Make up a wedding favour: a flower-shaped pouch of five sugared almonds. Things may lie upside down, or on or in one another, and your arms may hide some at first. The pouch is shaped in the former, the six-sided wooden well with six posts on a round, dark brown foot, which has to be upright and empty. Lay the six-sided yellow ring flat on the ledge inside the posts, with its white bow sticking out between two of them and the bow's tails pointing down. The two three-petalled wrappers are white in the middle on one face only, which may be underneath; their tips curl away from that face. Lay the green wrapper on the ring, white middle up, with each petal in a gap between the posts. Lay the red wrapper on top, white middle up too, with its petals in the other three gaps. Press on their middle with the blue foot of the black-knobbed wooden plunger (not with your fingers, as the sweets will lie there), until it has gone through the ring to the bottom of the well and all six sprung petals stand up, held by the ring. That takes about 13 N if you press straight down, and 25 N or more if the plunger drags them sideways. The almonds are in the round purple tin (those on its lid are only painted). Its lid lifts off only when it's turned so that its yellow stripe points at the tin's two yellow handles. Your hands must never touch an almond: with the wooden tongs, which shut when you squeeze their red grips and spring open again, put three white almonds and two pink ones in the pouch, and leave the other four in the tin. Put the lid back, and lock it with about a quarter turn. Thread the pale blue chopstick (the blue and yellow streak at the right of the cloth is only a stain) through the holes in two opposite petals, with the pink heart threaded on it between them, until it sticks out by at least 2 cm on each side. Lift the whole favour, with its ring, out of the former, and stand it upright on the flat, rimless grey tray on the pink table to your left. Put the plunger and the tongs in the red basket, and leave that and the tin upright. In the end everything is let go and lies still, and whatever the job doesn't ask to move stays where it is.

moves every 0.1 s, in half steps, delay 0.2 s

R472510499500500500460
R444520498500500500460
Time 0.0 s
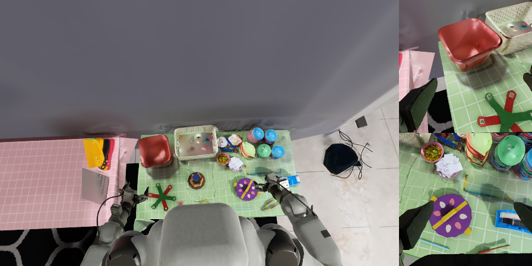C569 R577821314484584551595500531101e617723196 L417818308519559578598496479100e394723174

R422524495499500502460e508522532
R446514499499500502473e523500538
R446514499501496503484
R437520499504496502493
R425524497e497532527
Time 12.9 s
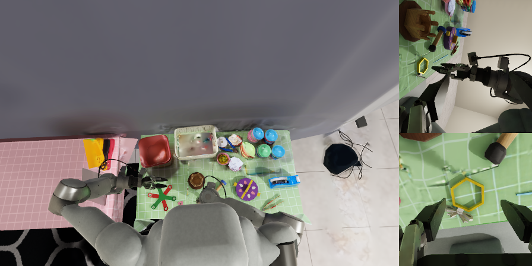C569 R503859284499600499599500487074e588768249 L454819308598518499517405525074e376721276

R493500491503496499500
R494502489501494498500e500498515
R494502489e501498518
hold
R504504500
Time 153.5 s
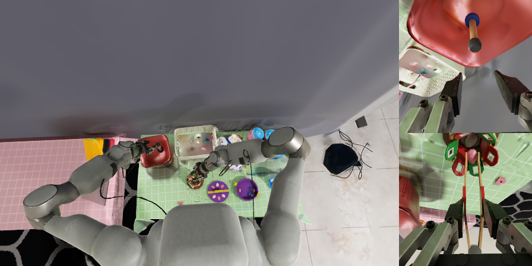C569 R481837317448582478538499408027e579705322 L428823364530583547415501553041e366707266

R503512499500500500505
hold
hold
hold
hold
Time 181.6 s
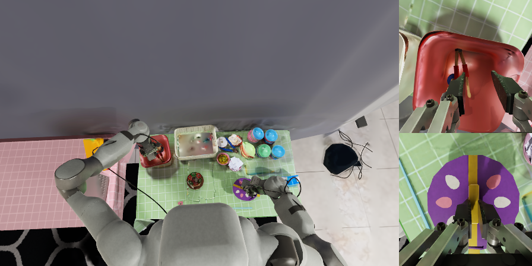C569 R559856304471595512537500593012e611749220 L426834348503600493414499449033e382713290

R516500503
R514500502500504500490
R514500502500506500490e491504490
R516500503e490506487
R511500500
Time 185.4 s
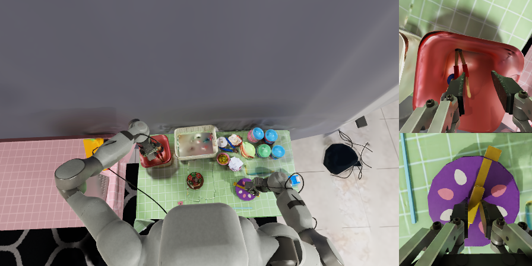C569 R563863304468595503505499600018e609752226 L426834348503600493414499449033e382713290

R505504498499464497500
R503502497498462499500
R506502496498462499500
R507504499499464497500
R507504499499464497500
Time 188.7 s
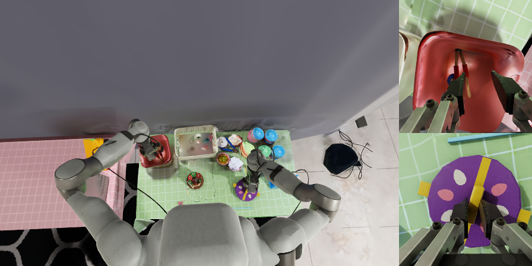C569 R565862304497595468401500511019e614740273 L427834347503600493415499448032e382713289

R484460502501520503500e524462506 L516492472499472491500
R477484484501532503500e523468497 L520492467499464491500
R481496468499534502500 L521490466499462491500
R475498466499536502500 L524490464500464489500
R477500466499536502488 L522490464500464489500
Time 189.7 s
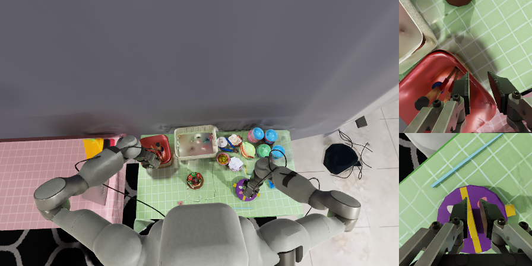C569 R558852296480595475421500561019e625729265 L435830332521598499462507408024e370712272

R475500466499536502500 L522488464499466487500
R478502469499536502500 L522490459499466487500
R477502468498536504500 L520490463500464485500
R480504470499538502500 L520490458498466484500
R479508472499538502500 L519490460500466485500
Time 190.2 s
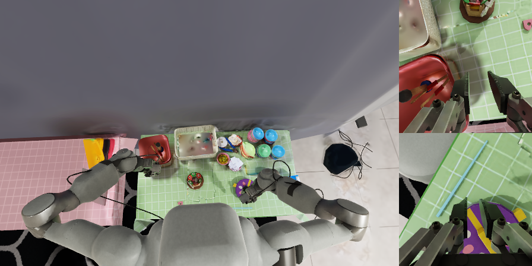C569 R553853288472594483447500585019e628726257 L440827324532594508496509401024e365711258

R480510470499536502500 L521490461501466483500
R485516474500536500500 L521492457499468482500
R486522477499536502500 L520492458500468480500
R487526479499538502500e496516464 L521490461500468480500
R489530480499538502500e494520463 L518492458500468480500
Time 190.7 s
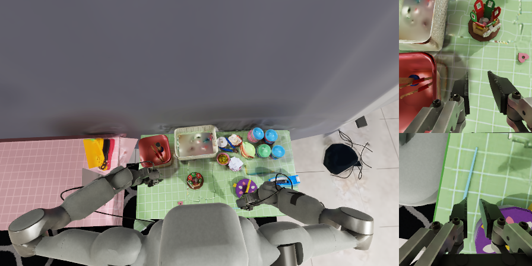C569 R549856282467594493479500598019e630725251 L445824315543588520529508405024e361706246

R490520487499522502500 L521492457502468479500
R499508493 L520496452500468480500
R498500506 L520494452500470478500
R498500504 L521492455501470477500
R497500503 L516496452500470478500
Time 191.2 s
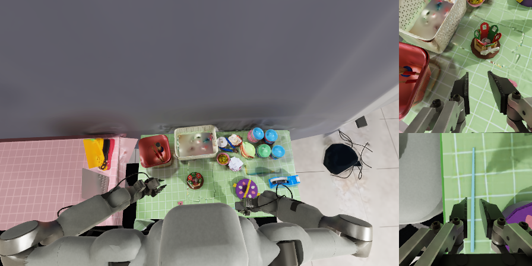C569 R548860278466594499498500600019e629727245 L450821307550578537558502418024e360701237

R497500503 L518496453500470478500
L520496454499470478500
L520496452499470478500
L521496455501470477500
L522498453501470477500
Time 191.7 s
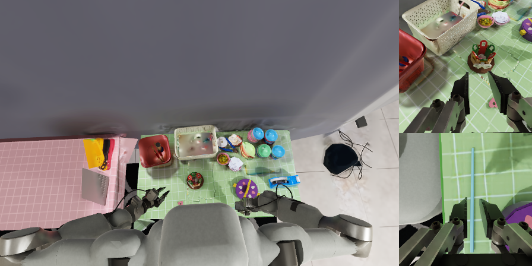C569 R548860278466594500499500600019e629727245 L454818299552566554578490438024e359700234

L519500456500472478500e506538485
L515502461499478482500e508536482
L510502472501482487500
L504502484501490494500
L505502487500492496500
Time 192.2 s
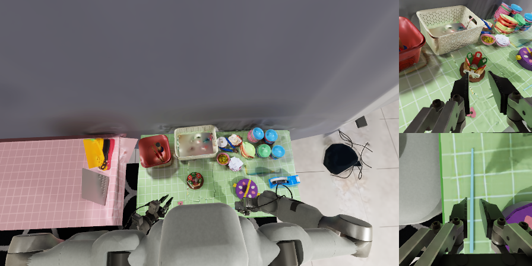C569 R547860279466594500499500600019e629727245 L458815291548555568587475458024e361707232

L503500488501490494500
L507502483499490491500
L504504486501492494500
L505502487500494496500
L504502486500492496500
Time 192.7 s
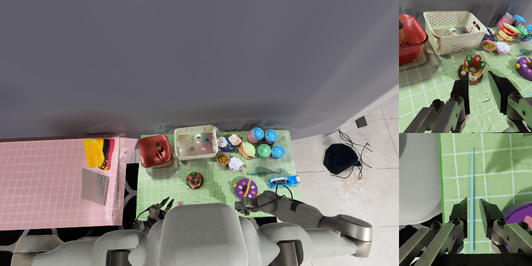C569 R547860279466594500499500600019e629727245 L460815288545551573589470466024e362712231

L505500487501492494500e506516481
L505502489e504510480
hold
hold
hold
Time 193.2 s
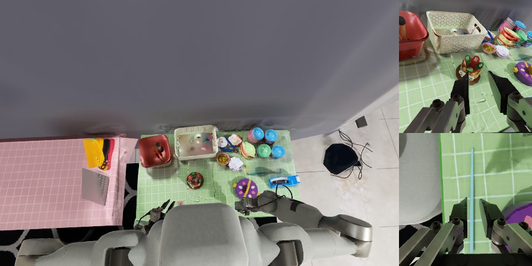C569 R547860279466594500499500600019e629728245 L461815286543549575589466471024e363715228

hold
R491526501 L530504506
R482554501 L559506510
R483552499 L558502512
R492538499 L559500514
R493530501 L565502515e529556478
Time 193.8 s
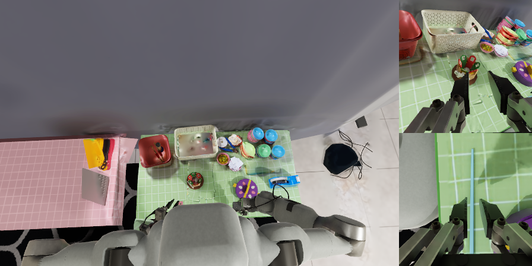C569 R545867279465594500499500600019e626732245 L467816287543550575590467470024e365721227

R493522501 L560498512e526548474
R497512501500502500481 L556502511
R500504500500502500481 L564504512
R501500498500500500490 L558502512
L525502508
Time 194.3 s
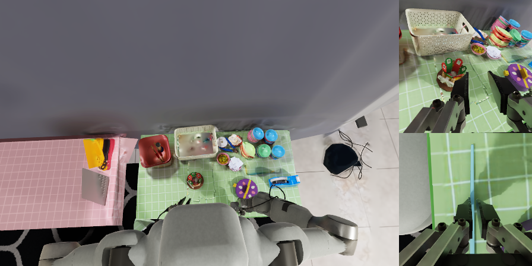C569 R543872279465594500500500600007e623737245 L483817289543550575590467470024e371733224

L503502503
hold
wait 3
R492470503496506505498
R486442507494512508498
R487444514497510507498
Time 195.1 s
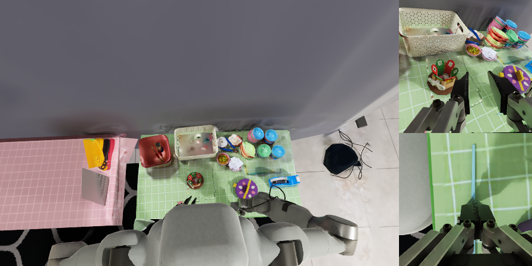C569 R543871279465594500501500600003e624737245 L488817290543549575589466470024e375738224

R479460515492516514498
R472466519487526521498
R476472527487530521498
R478476526488528519498 Le503500488
R475476524487528521498 Le501500487
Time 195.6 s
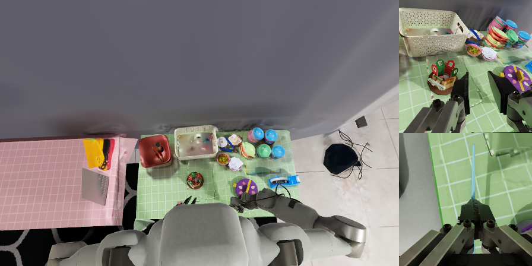C569 R536860282452588499517510598003e627732244 L488817290543549575589466470024e375738224

R472474525487528521498
R473476523485528520498
R470474524487530521498e492514477
R472476525487530521498e492514473
R471474522486530522498
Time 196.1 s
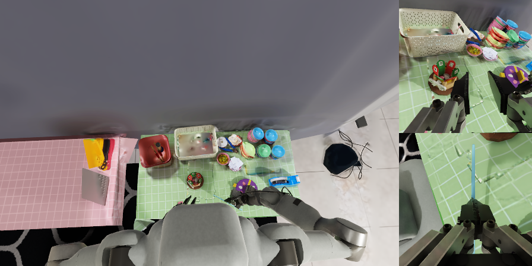C569 R529852287437577503538528588003e626733241 L488817291543549576590467470024e375738223

R473474523486528522498
R474476521487528521498
R473476523487530521498
R471474522484530522498
R473476523484528522498
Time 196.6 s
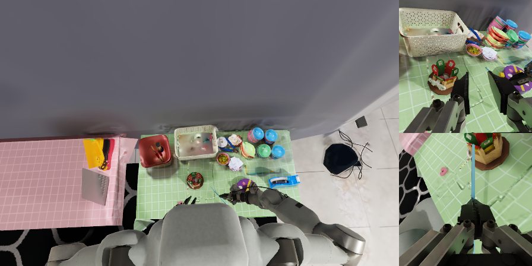C569 R520845293424564513552547571003e624736236 L488817290543549575589467470024e375738222

R472476525487528521498
R473474523487530521498
R471474522486530522498
R469472522486528522498
R471472522487528521498
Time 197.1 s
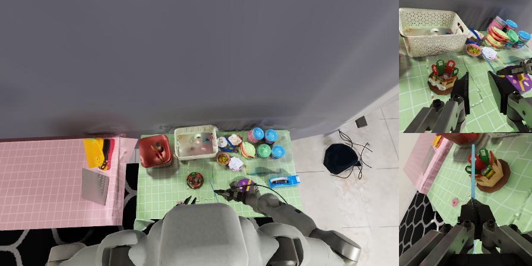C569 R512838299418551526557566549003e621740230 L488817290543549575589467470024e375738222

R471472522487530521498
R466470523486530522498e469526456
R467470521486528522498e465526455
R471470522486528522498
R483482514492518514498
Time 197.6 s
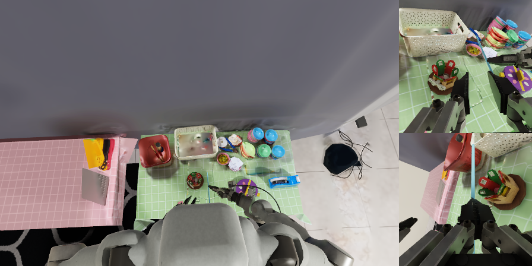C569 R504830305418539542552582525003e615745221 L488817290543549575589467470024e375738222

R484484513493516510498
R486482518493518512498
R479478513494518515498 Le502500490
R492490509496510509498 Le502500490
R491492507495508507498
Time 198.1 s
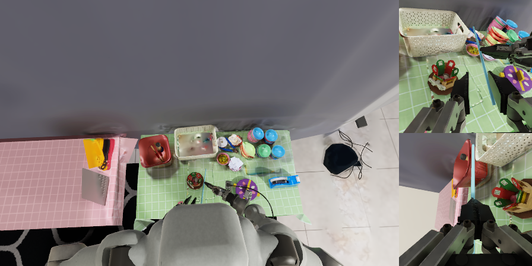C569 R499825309422532554544590509003e609749215 L488817290543549575589467470024e375738222

R492492509495510507498
R490488509497510507498
R492492508497508507498
R494492508496508505498
R495494507496508505498
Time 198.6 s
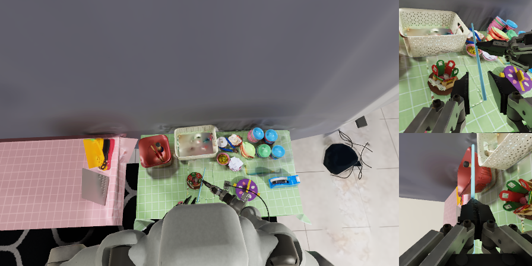C569 R496823311425530559538592502003e605751211 L488817291543549575589467470024e375738221

R493490506498506506498
R495492507498506506498
R498494506
hold
hold
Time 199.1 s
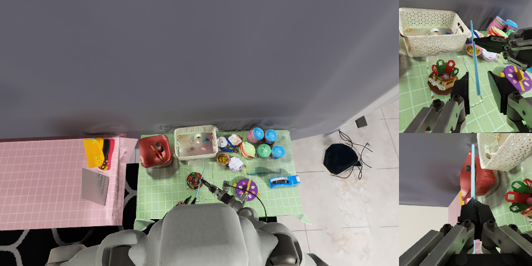C569 R495821312426528562534594498003e603752210 L488817290543549575589467470024e375738221

R500500504
hold
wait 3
L507508514
L515516526
L515518537
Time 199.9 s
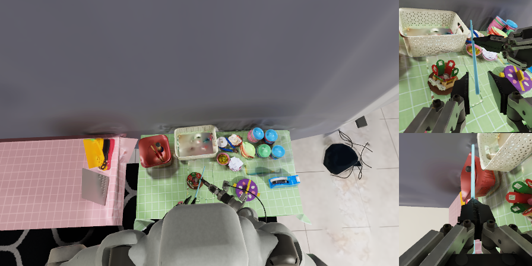C569 R495821312427528562534594498003e603752209 L488817291544549575589466470024e376739221

L513520536499500502500
L513520536
L516518535
L508510521499500502476
L501504509499500502476
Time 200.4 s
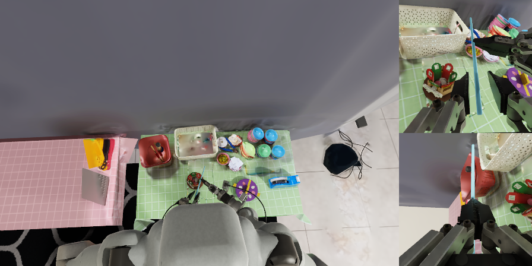C569 R495821312427528562534594498003e603752209 L493822298544550575589467470024e379744224

L498500504498500499486
hold
hold
hold
R501498498500500500516
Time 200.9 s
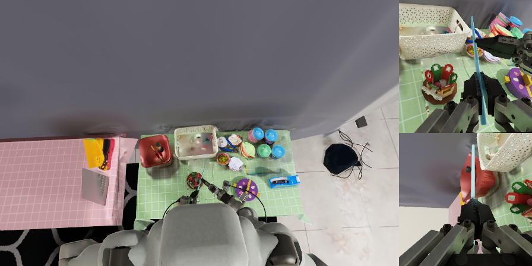C569 R495821312427528562534594497003e603752209 L493823300543551574590467470005e380746225

R501500498500500500516
R501500498500500500513
hold
hold
hold
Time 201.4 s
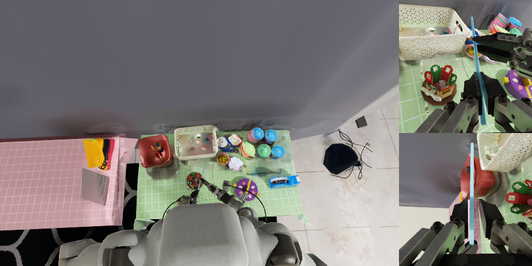C569 R495821312427528562534594497018e603752209 L493823300544551574589467470005e380745225

hold
R520494483503498499500 L469504502
R539488464503496497500 L440506503
R548490453503496497500 L421508506e465452490
R528490471 L452506506e481472490
R507506483506492496500 L448510504
R494512489514486493500 L438508502
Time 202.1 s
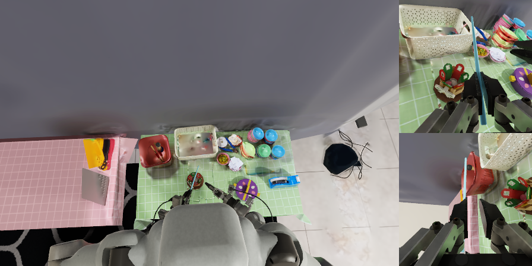C569 R502819306426527561535594501018e608746208 L483824301544551574589466470005e375738224

R495524487515484489500 L420512505
R498518490507490494500 L451508503
R494516493509490495500 L451508503
R486520492514486493500 L440508503e486468487
R488526493515484491500 L420514505e484460487
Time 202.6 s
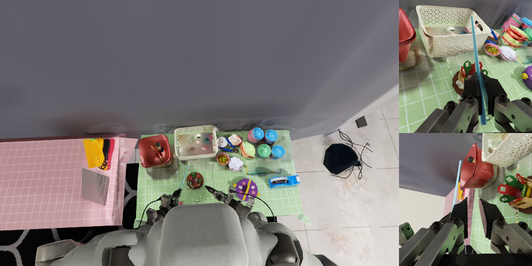C569 R501822302421526556539591514018e610746210 L470825302544551574589466470005e369729225

R491516496509490495500 L446510503
R490516498509490495500 L447510501
R486520492512486492500 L438508502
R487524495515486491500 L420512505
R491516496509492495500 L448508504
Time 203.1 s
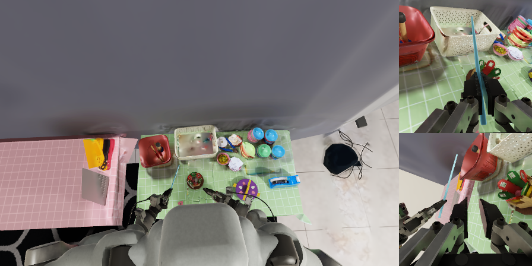C569 R499826300416525549542586529018e609749214 L456826302544550574589466470005e366722223

R489516495509490495528 L449508502e497484486
R486520492514486493528 L438508504e495480485
R484524496517484492519 L415514505
R491516496509490495505 L446510503
R490516498509490495500 L449510502
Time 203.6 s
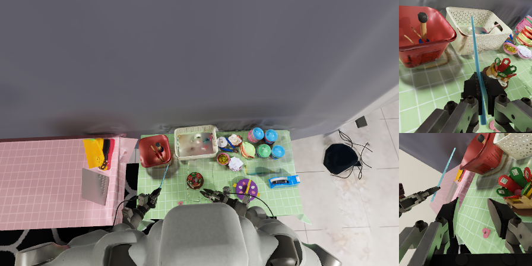C569 R496831298413525542544579544043e608752219 L441828303544550574589466470004e364715223

R486520492514486493500 L438508502
R485522494515484491500 L418512504
R491516496509490495500 L446508503e499494487
R486518496513488495500e486514513 L478506501e503502482
R479530489520480489500 L496504498
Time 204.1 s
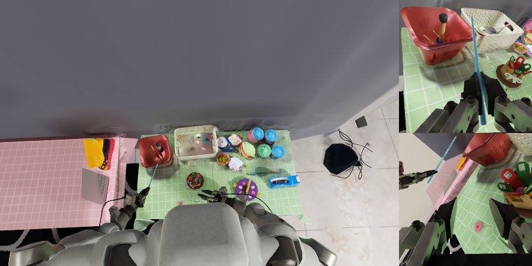C569 R494836296410527534542571557045e606754224 L426829304544550574589466470004e362710224

R476534490523476486500 L500504496
R478534491523474486500 L499504497
R476534490523476488500
R478534491523476488500
R477536488523476488500 Le504506484
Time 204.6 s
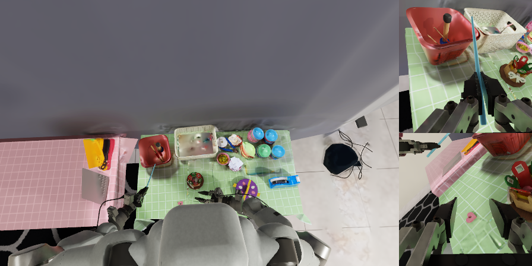C569 R489843293407531521536553577045e603758230 L424829305544551574589467470004e363710221

R478534491525476487500 Le505506483
R477534488523476486500
R476532490523476488500
R475532492524474489500
R475534492523476488500
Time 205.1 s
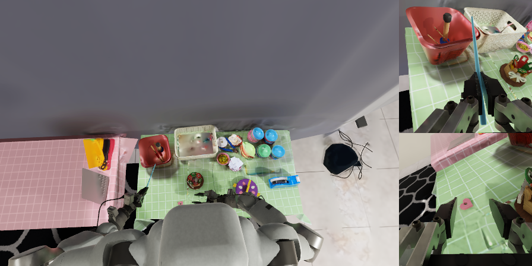C569 R484853289408539508521531593045e600762238 L424830304544551574589467470004e363711220

R486520498514486493500
R486516496511488494500 Le506506481
R488522493515486491500 Le507506479
R483518495514486493500
R488510497508492497500
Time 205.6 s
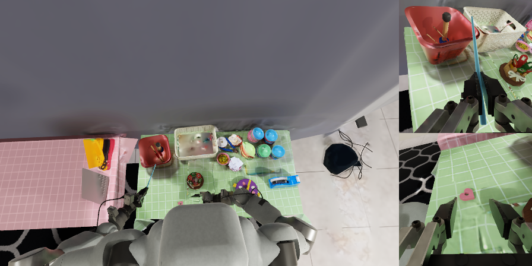C569 R480860287412547499507514599045e597764244 L424830304544551574589467470004e363711218

R491508501508494497500
R493512497509492495500
R488510497506492496500
R489508500506494496500 Le507506479
R494510499506494496500 Le508508477
